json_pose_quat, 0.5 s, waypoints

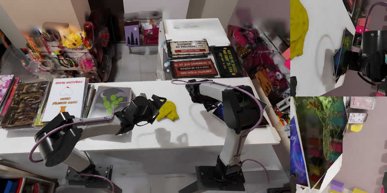R 349 -368 125, 17 -89 -43, 8 -42 90, 88. L 281 -30 175, 58 -70 -42, 27 -32 91, 89. Camera -139 34 872, 57 2 -82, 2 -100 -1
{"right": {"position": [0.349, -0.368, 0.125], "rotation": [0.532, 0.841, 0.079, 0.050], "gripper": 0.088}, "left": {"position": [0.281, -0.030, 0.175], "rotation": [0.507, 0.793, 0.285, 0.182], "gripper": 0.089}}

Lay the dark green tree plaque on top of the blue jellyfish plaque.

{"right": {"position": [0.349, -0.368, 0.121], "rotation": [0.531, 0.842, 0.081, 0.045], "gripper": 0.090}}
